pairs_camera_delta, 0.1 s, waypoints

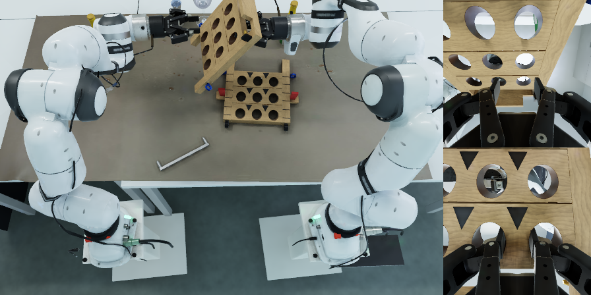R 54 -390 1109, -99 8 -9, 11 91 -39, 33. L -87 -433 1174, 99 -8 6, -10 -92 38, 54. Camera 1160, -2 -39 -92

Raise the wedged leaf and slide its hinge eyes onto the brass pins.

R: rotation rx=+0.2 ry=-0.1 rz=+0.3 grip=-33 | L: position x=+0 y=+16 z=+5 rotation rx=-0.6 ry=-1.5 rz=+0.7 grip=+1
